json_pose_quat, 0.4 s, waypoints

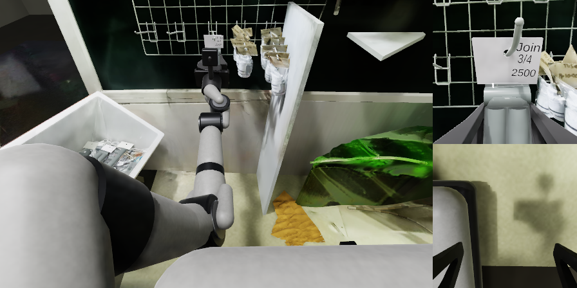R 189 -301 280, 14 -9 -99, 1 -100 9, 89. L 739 73 716, 94 -8 33, -8 -100 0, 42. Base. Camera 64 64 1012, 70 1 -72, -1 -100 -2
{"right": {"position": [0.189, -0.301, 0.280], "rotation": [0.044, 0.997, 0.008, 0.071], "gripper": 0.089}, "left": {"position": [0.739, 0.073, 0.716], "rotation": [0.031, 0.576, -0.025, 0.816], "gripper": 0.042}, "base": [0.000, 0.000, 0.000]}

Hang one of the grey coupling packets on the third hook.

{"right": {"position": [0.188, -0.301, 0.280], "rotation": [0.044, 0.997, 0.008, 0.070]}, "left": {"position": [0.749, 0.074, 0.712], "rotation": [0.032, 0.560, -0.027, 0.827], "gripper": 0.000}}
